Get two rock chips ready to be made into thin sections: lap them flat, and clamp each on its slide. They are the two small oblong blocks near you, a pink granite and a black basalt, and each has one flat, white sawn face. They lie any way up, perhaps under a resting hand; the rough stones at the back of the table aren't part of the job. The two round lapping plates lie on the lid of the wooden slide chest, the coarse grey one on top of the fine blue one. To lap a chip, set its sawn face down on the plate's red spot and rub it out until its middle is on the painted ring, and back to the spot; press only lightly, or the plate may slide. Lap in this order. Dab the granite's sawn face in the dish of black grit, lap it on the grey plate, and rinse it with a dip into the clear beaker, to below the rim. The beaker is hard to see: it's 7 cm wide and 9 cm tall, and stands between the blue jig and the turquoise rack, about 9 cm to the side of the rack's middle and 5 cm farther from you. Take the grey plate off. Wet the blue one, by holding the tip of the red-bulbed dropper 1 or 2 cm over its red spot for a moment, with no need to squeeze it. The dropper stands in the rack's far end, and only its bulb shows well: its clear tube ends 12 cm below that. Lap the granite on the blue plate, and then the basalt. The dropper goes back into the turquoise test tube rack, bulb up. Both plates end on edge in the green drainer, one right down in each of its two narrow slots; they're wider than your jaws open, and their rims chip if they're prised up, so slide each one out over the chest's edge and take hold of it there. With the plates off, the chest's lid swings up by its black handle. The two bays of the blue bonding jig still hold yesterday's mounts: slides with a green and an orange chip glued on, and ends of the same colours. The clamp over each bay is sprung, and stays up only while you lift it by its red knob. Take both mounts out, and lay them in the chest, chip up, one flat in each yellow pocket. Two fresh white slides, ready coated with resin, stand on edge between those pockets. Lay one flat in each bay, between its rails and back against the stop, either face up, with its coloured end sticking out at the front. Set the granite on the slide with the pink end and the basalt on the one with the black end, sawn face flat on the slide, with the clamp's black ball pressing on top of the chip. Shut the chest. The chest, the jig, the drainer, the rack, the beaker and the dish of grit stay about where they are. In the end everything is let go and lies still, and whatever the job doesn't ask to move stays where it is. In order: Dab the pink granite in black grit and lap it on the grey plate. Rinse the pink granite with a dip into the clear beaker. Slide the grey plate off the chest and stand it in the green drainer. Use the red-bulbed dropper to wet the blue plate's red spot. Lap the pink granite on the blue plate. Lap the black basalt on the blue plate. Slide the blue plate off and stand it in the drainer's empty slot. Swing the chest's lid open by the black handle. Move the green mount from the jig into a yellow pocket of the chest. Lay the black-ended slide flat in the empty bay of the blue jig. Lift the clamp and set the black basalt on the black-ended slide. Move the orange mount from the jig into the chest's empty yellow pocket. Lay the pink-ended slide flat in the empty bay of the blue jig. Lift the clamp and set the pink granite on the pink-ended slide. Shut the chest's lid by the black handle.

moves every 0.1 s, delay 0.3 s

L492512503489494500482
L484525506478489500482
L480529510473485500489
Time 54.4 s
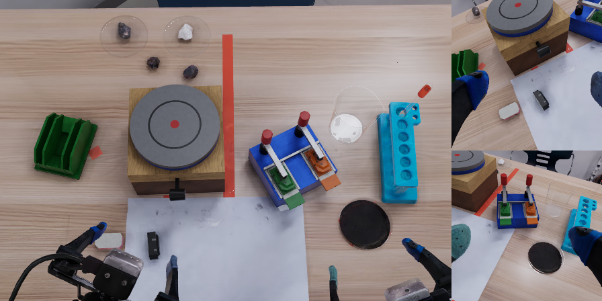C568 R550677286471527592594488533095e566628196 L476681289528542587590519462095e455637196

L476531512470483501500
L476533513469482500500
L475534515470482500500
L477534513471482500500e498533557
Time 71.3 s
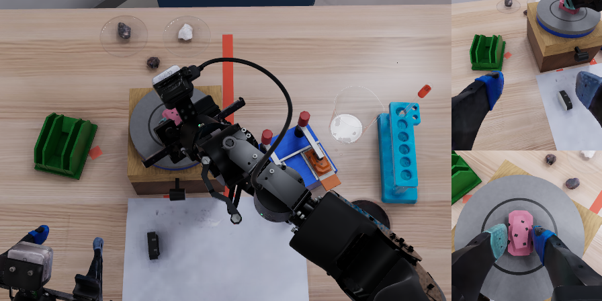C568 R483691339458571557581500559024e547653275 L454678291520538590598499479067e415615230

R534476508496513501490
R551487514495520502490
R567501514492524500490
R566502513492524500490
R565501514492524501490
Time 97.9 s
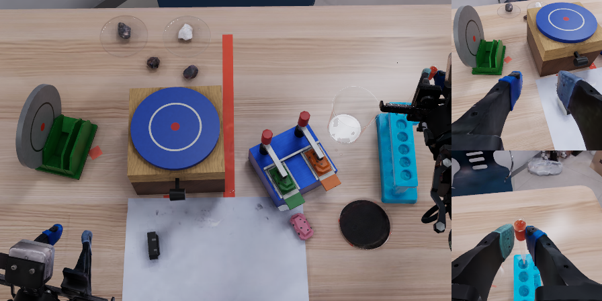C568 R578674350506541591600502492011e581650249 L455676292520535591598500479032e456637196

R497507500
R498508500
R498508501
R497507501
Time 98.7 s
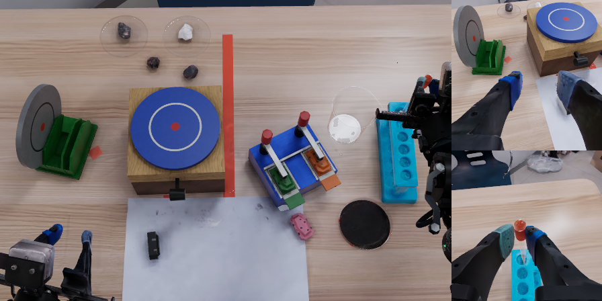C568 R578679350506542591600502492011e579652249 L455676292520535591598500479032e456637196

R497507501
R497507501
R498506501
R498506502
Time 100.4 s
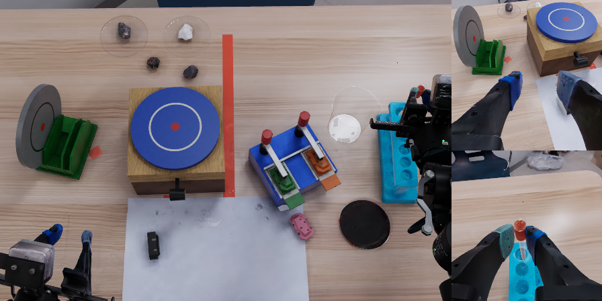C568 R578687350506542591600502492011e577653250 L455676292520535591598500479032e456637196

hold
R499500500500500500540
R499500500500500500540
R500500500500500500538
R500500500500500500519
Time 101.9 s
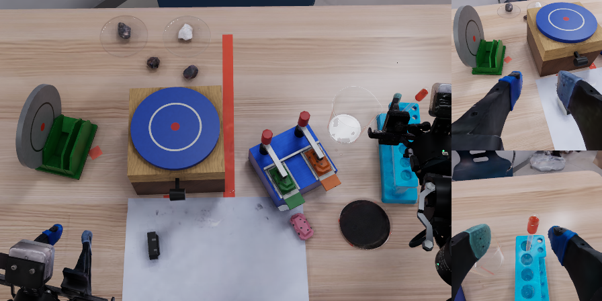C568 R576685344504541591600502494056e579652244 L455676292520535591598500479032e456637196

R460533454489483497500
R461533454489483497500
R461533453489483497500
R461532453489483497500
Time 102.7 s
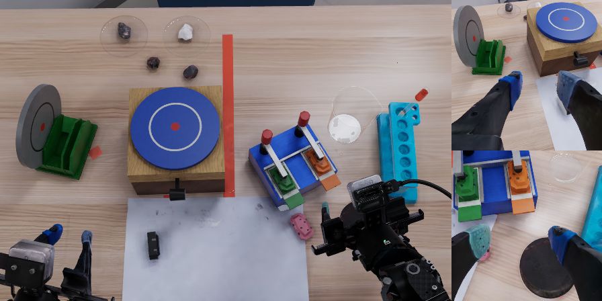C568 R548707310475565572594498535056e582647229 L455676292520535591598500479032e456637196

R492508490497497499500e495503496
R497503495
R501501498
R502501499
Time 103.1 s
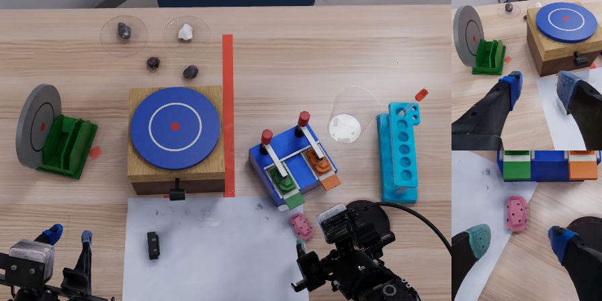C568 R539714299468571562588499547056e581648228 L455676292520535591598500479032e456637196

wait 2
R497510508500500500493
R492519517501500501493
R491519519501500501486
R493515515500499500486
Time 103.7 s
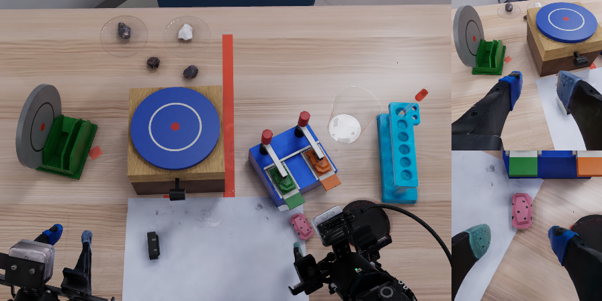C568 R538715299468572561588500547055e579649228 L455676292520535591598500479032e456637196

R496508508500499499486
R498503504501500500486
R499500501501500500486
R499500500500500500486
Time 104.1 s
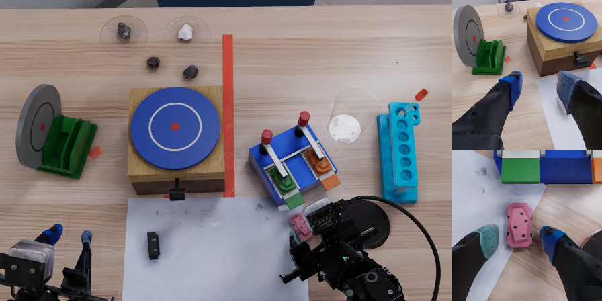C568 R536722304467572561588500547038e575654232 L455676292520535591598500479032e456637196

R499500500500499500486
R499500500500499500487
R499500500500500500493
R500500501500500500493
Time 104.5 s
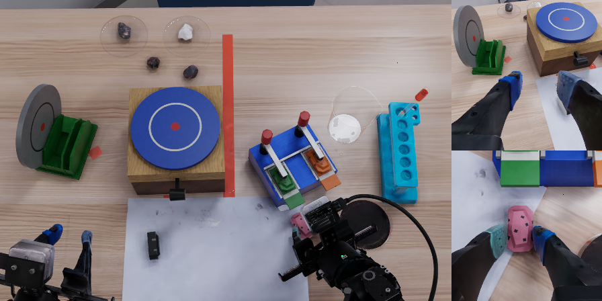C568 R535722305467572561588500547024e574654233 L455676292520535591598500479032e456637196

R500500500500500500493
R506488491500500500477
R512476482
R506459487
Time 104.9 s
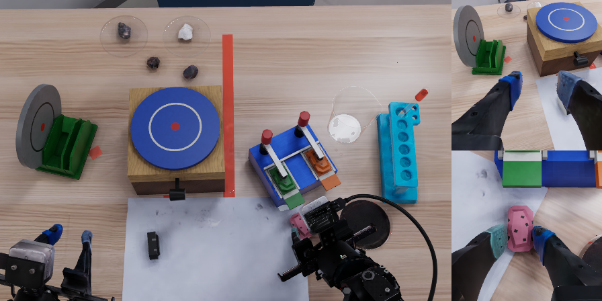C568 R535722305467572561588500548024e575654232 L455676292520535591598500479032e456637196

R496447498500499500490
R484433510502497501490
R484429515503497500490
R473435520502496501490
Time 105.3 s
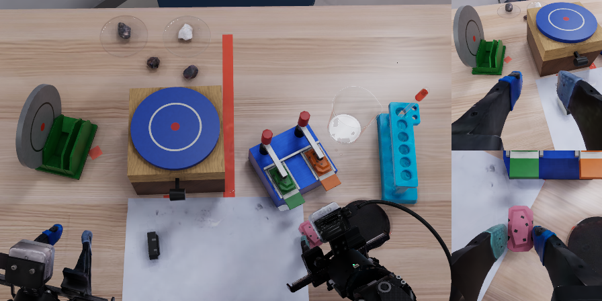C568 R537712300467573559588500548024e580649229 L455676292520535591598500479032e456637196

R465441528503496501490
R453460536503497502490
R445475540502497502490
R443490542500497501490
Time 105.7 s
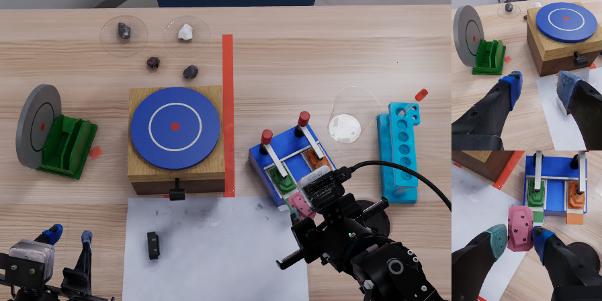C568 R529688305465574558585499552024e582648234 L455676292520535591598500479032e456637196

R443495543501496500490
R444501542501497500490e447503544
R444504542501497500490e448495540
R451514535
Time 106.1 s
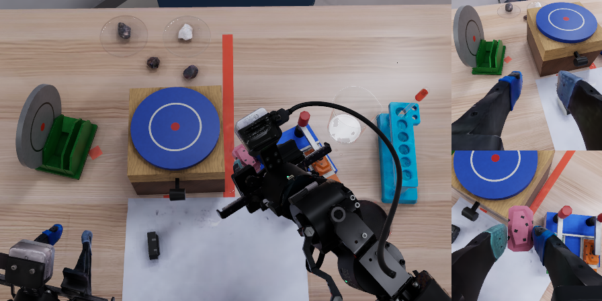C568 R508680320461572557583500556024e565658253 L455676292520535591598500479032e456637196

R461523529500498499490
R480530515
R493531505e497495508
R499519501e503497505
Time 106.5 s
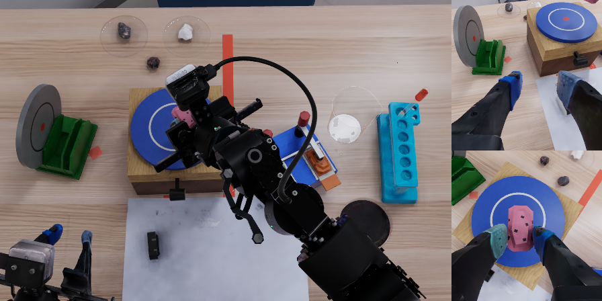C568 R487682335459571557581500558024e547657267 L455676292520535591598500479032e456637196

R503508501
R502499503
R502499502
R502499502
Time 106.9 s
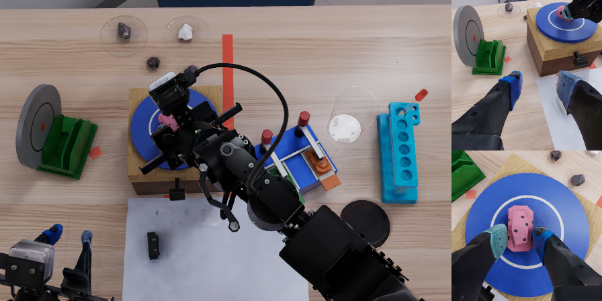C568 R482692337459572556580500560024e544656270 L455676292520535591598500479032e456637196

R502499502
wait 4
R502504500
R503508501
R503511500
R503512499
R502508498e505498504
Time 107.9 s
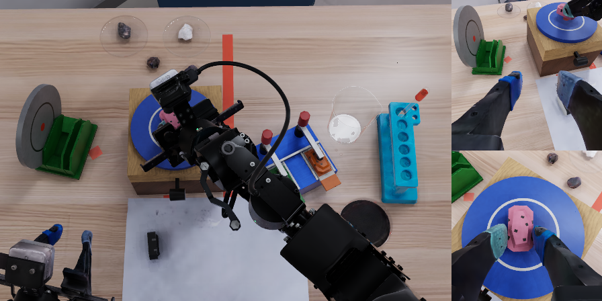C568 R483691338459571557580499559024e544655271 L455676292520535591598500479032e456637196

R501505498e505498504
R495503494
R487502489
R482503485
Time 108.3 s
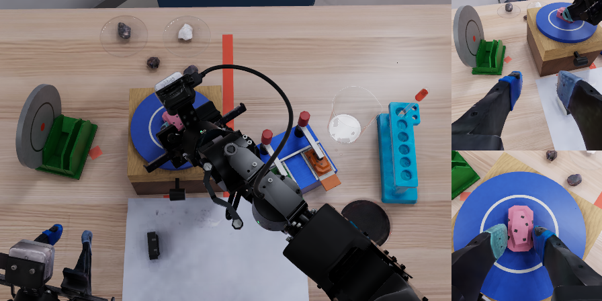C568 R484694338458571557581500559024e545655271 L455676292520535591598500479032e456637196

R479502484
R483503485e495498502
R485503486e496497504
R491504490
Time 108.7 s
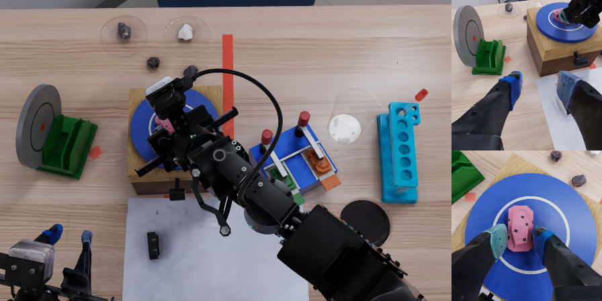C568 R480693336459571558581499558024e543655271 L455676292520535591598500479032e456637196

R496504495
R497503496
R498504496
R498504496
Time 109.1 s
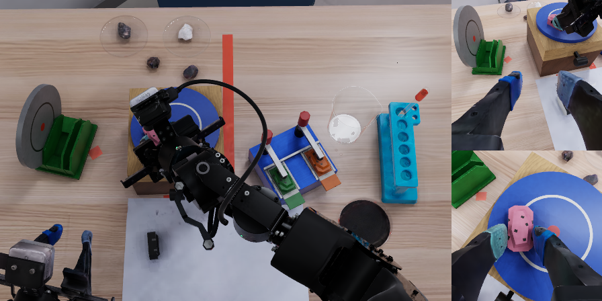C568 R476694333459570558581499559024e542655271 L455676292520535591598500479032e456637196

R498504495
R499502497
R499502497
R499502498
R500502498
R500502498
R501502499
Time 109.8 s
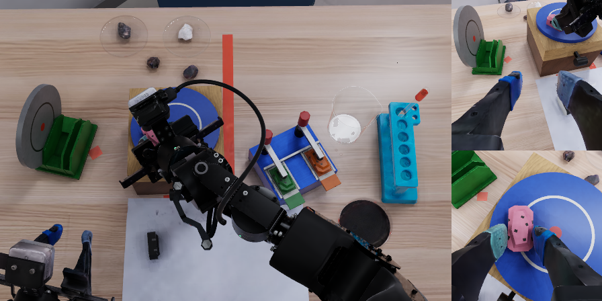C568 R476694333459571558581499559024e542655272 L455676292520535591598500479032e456637196

R501502499
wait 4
R498501497
R496501496
R497501496
R498501497
hold
hold
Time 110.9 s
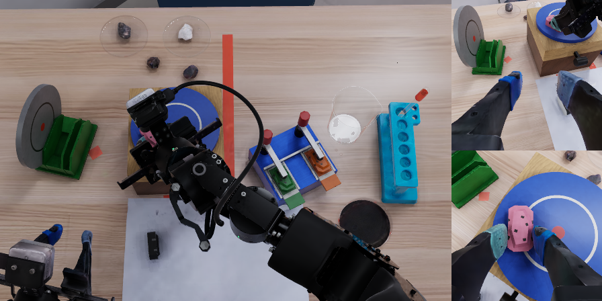C568 R475694332459571557581499559024e541655271 L455676292520535591598500479032e456637196

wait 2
R508500505
R515498510
R520497515
R525497519
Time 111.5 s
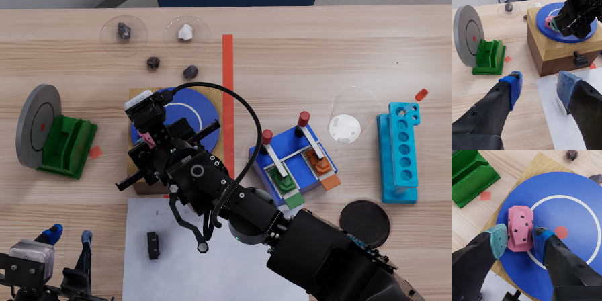C568 R474694331459571557581499559024e542655271 L455676292520535591598500479032e456637196

R524497519502503499490
R522497518502503499490e515494509
R515497513e511494508
R511497511502502499490
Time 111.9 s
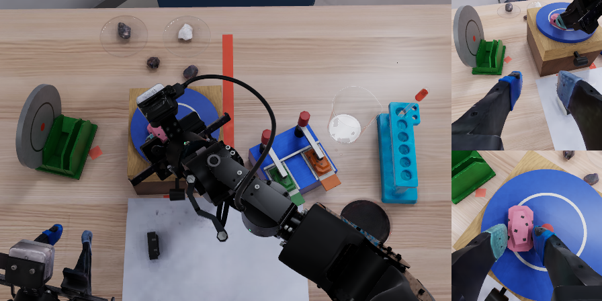C568 R479694334457572555579500561024e545654272 L455676292520535591598500479032e456637196

R505497507
R505497506
R505497507
R505497506
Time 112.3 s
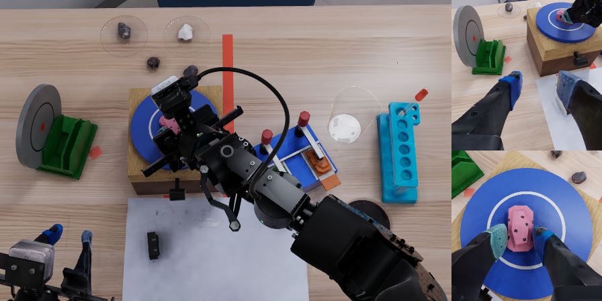C568 R483694336458572556580500560024e548653274 L455676292520535591598500479032e456637196

R504497505
R502497504
R501497503
R500498502
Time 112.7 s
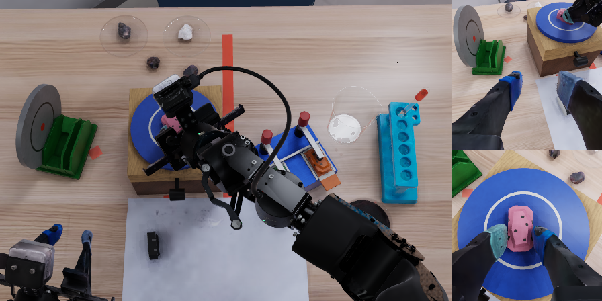C568 R483694337458572556580500560024e548653274 L455676292520535591598500479032e456637196

hold
R504483498
R509467494
R525471479502501502490
R538483465503502503490
R550499452
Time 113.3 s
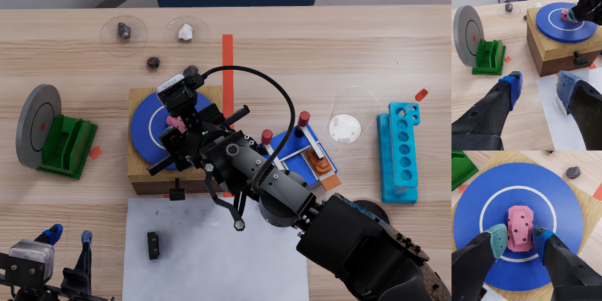C568 R486692336461574555581499559024e551653273 L455676292520535591598500479032e456637196

R548499450500501501490
R547494453501502502490
R547495453
R548501454500501502490e544470446
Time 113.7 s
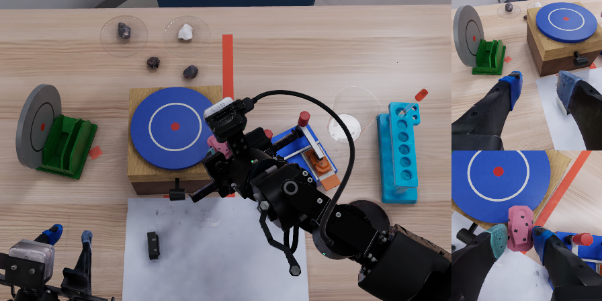C568 R504687323463573557583499555024e569653264 L455676292520535591598500479032e456637196

R549505456501502502490e539459449
R538529469499503501490
R528550484499503500490
R513558501499503501490
